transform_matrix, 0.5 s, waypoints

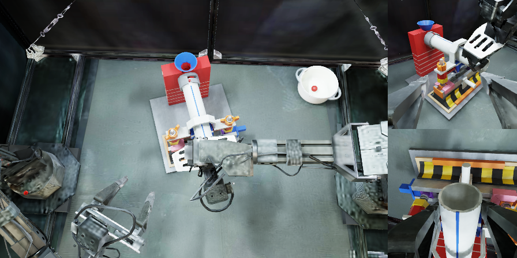R 62 0 148, 28 -10 -96, -28 94 -18, 43. L -57 152 245, 89 -46 -7, -46 -89 4, 59. Camera -180 24 943, 36 2 -93, 5 -100 0
right matrix: -0.918 -0.281 0.278 0.062 -0.318 0.943 -0.097 0.000 -0.235 -0.178 -0.956 0.148; gripper: 0.043
left matrix: 0.083 -0.456 0.886 -0.057 0.002 -0.889 -0.458 0.152 0.997 0.040 -0.073 0.245; gripper: 0.059

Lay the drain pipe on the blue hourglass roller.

right matrix: -0.920 -0.283 0.272 0.076 -0.319 0.943 -0.097 0.005 -0.229 -0.176 -0.957 0.148; gripper: 0.000
left matrix: 0.084 -0.456 0.886 -0.057 0.002 -0.889 -0.458 0.152 0.996 0.041 -0.074 0.245; gripper: 0.060
